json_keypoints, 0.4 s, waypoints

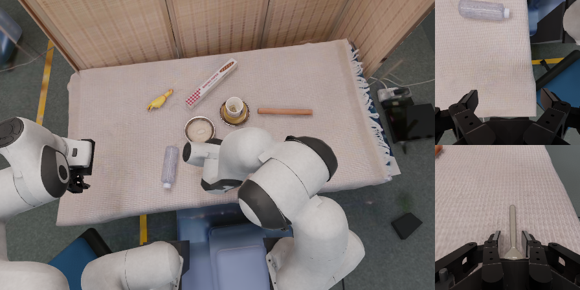R 369 -118 22, 3 -73 -69, -100 -5 0, 30. L 280 409 332, 0 -1 -100, -100 -1 0, 85. Camera 75 6 1138, 32 1 -95, -3 -100 -2
{"right": {"points": [365.4, -31.4, 104.0, 394.5, -117.2, 21.4, 344.1, -119.7, 21.6]}, "left": {"points": [280.1, 410.8, 452.3, 227.9, 408.7, 332.2, 332.8, 409.3, 332.4]}}

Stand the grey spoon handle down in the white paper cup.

{"right": {"points": [363.6, -30.9, 106.2, 377.2, -117.4, 23.5, 357.2, -118.4, 23.7]}, "left": {"points": [280.2, 410.8, 452.3, 228.1, 408.7, 332.1, 333.0, 409.4, 332.4]}}
